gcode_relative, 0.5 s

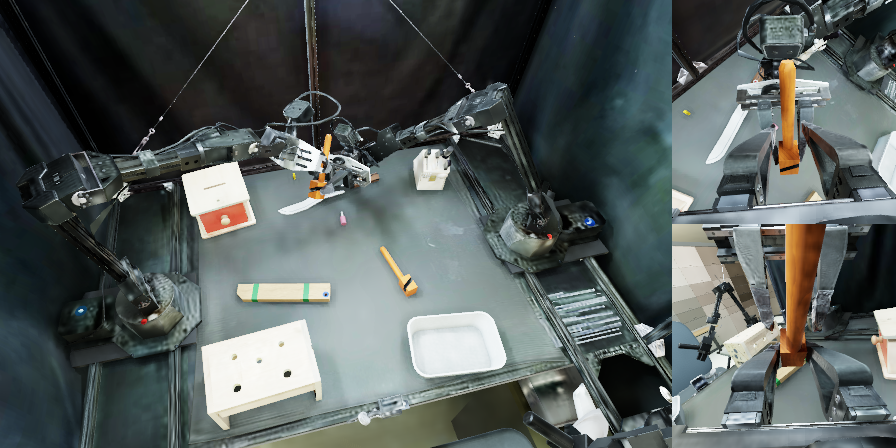R 150 48 183, -56 81 17, 76 59 -28, 25. L 175 33 225, 27 -69 -67, -76 -58 29, 29. Camera -510 150 905, 60 -13 -79, -22 -97 -1

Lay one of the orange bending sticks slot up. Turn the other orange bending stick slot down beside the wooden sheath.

T1 G91 G1 X-5.7 Y-10.2 Z4.8 A-3.5 B-0.2 C-0.3 S8.0
T2 G91 G1 X-8.0 Y22.3 Z19.4 A0.0 B0.0 C0.0 S29.7
